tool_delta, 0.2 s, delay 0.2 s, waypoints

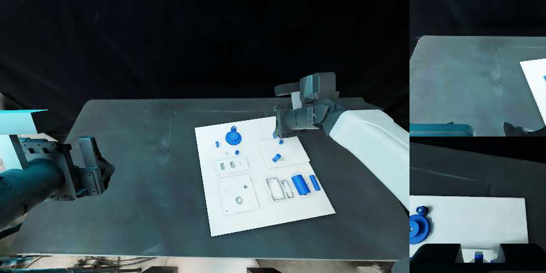R 241 474 287, -11 84 53, 98 1 18, 9. L -243 319 109, -1 67 75, 100 1 1, 74. Camera 552, -2 86 51, 100 2 0

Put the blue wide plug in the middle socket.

R501463470498500502491 L500500500500500500500
